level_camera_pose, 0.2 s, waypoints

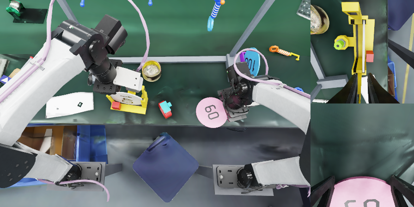R 282 701 200, 6 100 3, 24 1 -97, 75. L -133 532 225, 9 100 1, -14 2 -99, 13. Camera 715, -1 95 30, 100 2 0
R571675300506600503524501403075 L467633306509600501486502401013

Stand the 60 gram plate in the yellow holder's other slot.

R564675297500600500520500402076
